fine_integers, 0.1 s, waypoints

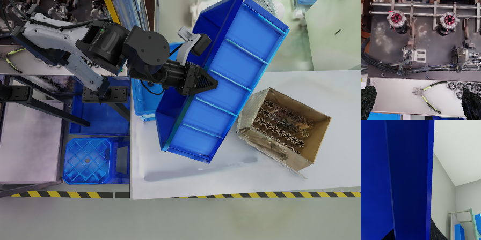R -120 -638 434, -7 -94 -35, -59 -24 77, 12. L 276 272 320, 48 1 -88, 1 -100 -1, 94. Camera -298 -542 851, 20 -4 -98, -1 -100 4
-12048,-63831,43371,18296,-6485,3624,1203,27612,27250,31975,-30298,-64,-7779,9400

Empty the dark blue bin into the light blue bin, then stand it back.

-5099,-64477,49001,16413,-4432,5091,61,27606,27247,31980,-30300,-66,-7780,9400
